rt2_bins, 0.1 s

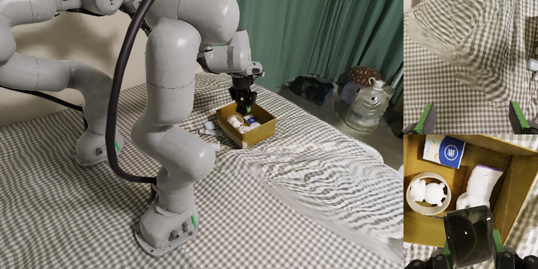R 513 -104 167, 11 -14 -98, 3 -99 14, 46. L 355 310 414, 51 1 -86, -4 -100 -4, 87. Camera -293 -703 808, 53 58 -63, 74 -68 -1

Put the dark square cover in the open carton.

0 135 124 121 126 127 118 237 128 128 128 128 128 128 1
